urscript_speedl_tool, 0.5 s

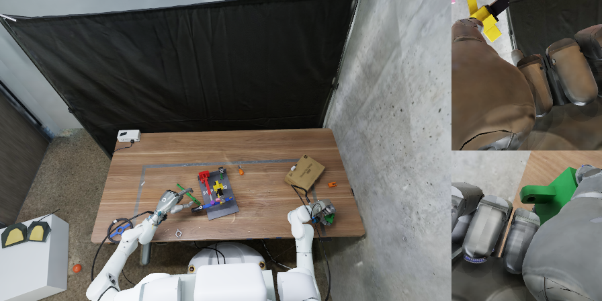R 530 1318 458, 75 50 -44, -51 0 -86, 53, tips -47 -135 234, -45 -201 235, -13 -144 130, 6 -146 130, 25 -150 123. L -193 1212 537, 78 47 40, -1 -65 76, 45, tips -40 136 237, -39 189 236, -12 143 138, 9 144 134, 28 149 125. Camera 1391, -1 83 56, 100 2 0

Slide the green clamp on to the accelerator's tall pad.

speedl(in_tool([0.000, 0.065, -0.063, 0.00, 0.01, 0.00]), a=5) # right
rq_move(228) # right
set_thumb([0.000, 0.000, 0.000]) # right
set_index([0.000, 0.000, 0.000]) # right
set_middle([0.000, 0.000, 0.000]) # right
set_ring([0.000, 0.000, 0.000]) # right
set_little([0.000, 0.000, 0.000]) # right
speedl(in_tool([0.000, 0.000, 0.000, 0.00, 0.00, 0.00]), a=5) # left
rq_move(129) # left
set_thumb([0.000, 0.000, 0.000]) # left
set_index([0.000, 0.000, 0.000]) # left
set_middle([0.000, 0.000, 0.000]) # left
set_ring([0.000, 0.000, 0.000]) # left
set_little([0.000, 0.000, 0.000]) # left
